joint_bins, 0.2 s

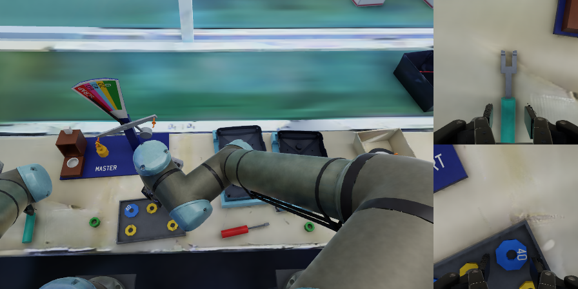R joints 129 -78 126 -139 -90 242, 262 111 27, 0 0 -100, -37 -93 0, 53. L joints 113 -98 142 -134 -90 -167, 242 525 53, 0 0 -100, 19 -98 0, 43. Camera 4 1 799, 53 -5 -85, -3 -100 4

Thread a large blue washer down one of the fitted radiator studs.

128 131 129 124 128 128 142 128 128 128 128 128 128 122
